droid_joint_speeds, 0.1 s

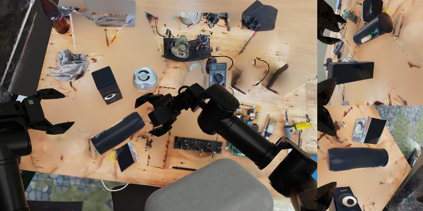R joints -20 -17 42 -88 29 4 66, 377 69 109, -2 65 -76, 91 33 26, 92. L joints -14 36 2 -83 170 -11 89, 444 289 192, 11 -70 -70, 98 21 -5, 92. Camera 164 49 1202, 23 -5 -97, -20 -98 0

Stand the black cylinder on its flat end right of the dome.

[-0.11, 0.08, 0.06, 0.14, 0.00, -0.02, 0.05, 0.00, 0.00, 0.00, 0.00, 0.00, 0.00, 0.00, 0.00, 0.00]
